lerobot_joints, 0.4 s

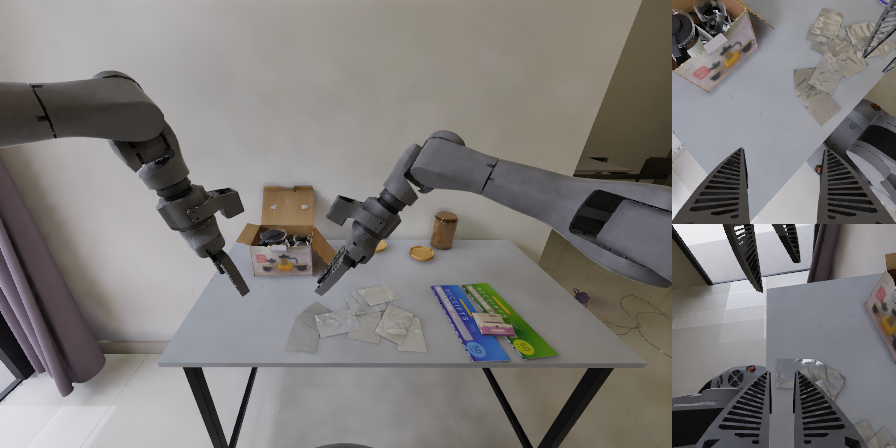R joints 6 -34 -71 -89 35 -53 64, 388 57 185, -6 58 -81, 99 -6 -12, 30. L joints -41 64 105 -104 -71 74 -30, 392 267 198, 18 -19 -97, -72 -70 0, 98. Base. Camera -117 25 600, 89 0 -45, 0 -100 0
{"right_j1.pos": 5.8, "right_j2.pos": -33.8, "right_j3.pos": -71.3, "right_j4.pos": -88.6, "right_j5.pos": 34.5, "right_j6.pos": -53.4, "right_j7.pos": 63.5, "right_grip.pos": 25, "left_j1.pos": -40.6, "left_j2.pos": 64.5, "left_j3.pos": 105.3, "left_j4.pos": -103.7, "left_j5.pos": -70.8, "left_j6.pos": 74.2, "left_j7.pos": -29.6, "left_grip.pos": 82, "forward.pos": 0.0, "left.pos": 0.0, "turn_left.pos": 0.0}

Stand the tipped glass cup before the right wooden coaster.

{"right_j1.pos": 5.8, "right_j2.pos": -33.8, "right_j3.pos": -71.3, "right_j4.pos": -88.6, "right_j5.pos": 34.5, "right_j6.pos": -53.5, "right_j7.pos": 63.5, "right_grip.pos": 26, "left_j1.pos": -40.6, "left_j2.pos": 64.5, "left_j3.pos": 105.3, "left_j4.pos": -103.7, "left_j5.pos": -70.9, "left_j6.pos": 74.2, "left_j7.pos": -29.6, "left_grip.pos": 83, "forward.pos": 19.6, "left.pos": 4.7, "turn_left.pos": 0.0}
